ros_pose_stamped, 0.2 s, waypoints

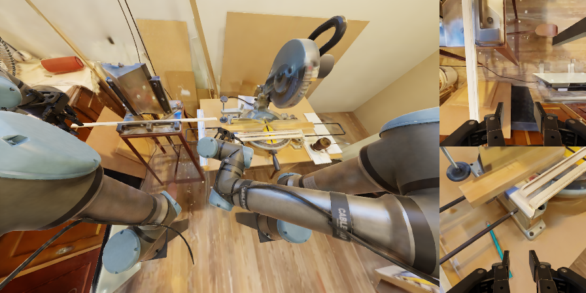R 401 -104 115, 41 -37 -83, -62 -78 5, 30. L 489 596 249, -1 -6 -100, -100 0 1, 46. Camera 79 6 753, 46 -10 -88, -11 -99 6
right_pose: {position: {x: 0.4013, y: -0.1041, z: 0.1148}, orientation: {x: 0.906, y: -0.309, z: 0.264, w: 0.117}}
right_gripper: {position: 0.0303}
left_pose: {position: {x: 0.4885, y: 0.5958, z: 0.2491}, orientation: {x: 0.707, y: -0.707, z: 0.018, w: 0.022}}
left_gripper: {position: 0.0463}

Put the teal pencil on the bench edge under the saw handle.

right_pose: {position: {x: 0.3864, y: -0.0872, z: 0.0959}, orientation: {x: 0.947, y: -0.189, z: 0.252, w: 0.062}}
right_gripper: {position: 0.0310}
left_pose: {position: {x: 0.4886, y: 0.5958, z: 0.2490}, orientation: {x: 0.707, y: -0.706, z: 0.018, w: 0.022}}
left_gripper: {position: 0.0464}
